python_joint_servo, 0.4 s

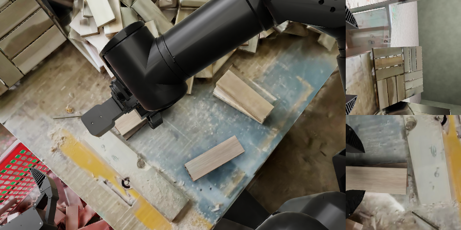R joints 59 -159 -59 -105 -82 61 26, 419 -81 52, 0 1 -100, 100 -8 0, 60. L joints 2 8 9 -158 16 76 -4, 473 221 175, 95 -17 -25, -17 -99 0, 94. Camera 221 12 825, 18 -17 -97, -69 -73 0
right.servo_j([1.030, -2.782, -1.023, -1.832, -1.435, 1.066, 0.459])
right.gripper.move(0.060)
left.servo_j([0.031, 0.147, 0.159, -2.752, 0.284, 1.326, -0.062])
left.gripper.move(0.094)

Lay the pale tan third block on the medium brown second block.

right.servo_j([1.061, -2.793, -1.043, -1.774, -1.364, 1.083, 0.524])
